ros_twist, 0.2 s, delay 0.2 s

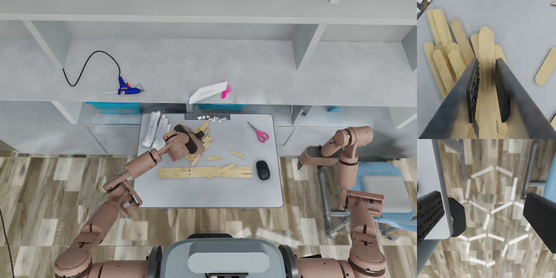R 432 -424 133, 3 0 -100, -1 -100 0, 82. L 583 59 59, 32 -35 -88, -81 -58 -6, 15. Camera 27 51 1311, 42 -2 -91, -1 -100 2

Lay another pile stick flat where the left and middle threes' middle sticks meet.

right_twist: {linear: {x: 0.000, y: 0.000, z: 0.000}, angular: {x: 0.00, y: 0.00, z: 0.00}}
right_gripper: {position: 0.082}
left_twist: {linear: {x: -0.205, y: 0.044, z: -0.008}, angular: {x: -0.07, y: 0.10, z: -0.14}}
left_gripper: {position: 0.012}
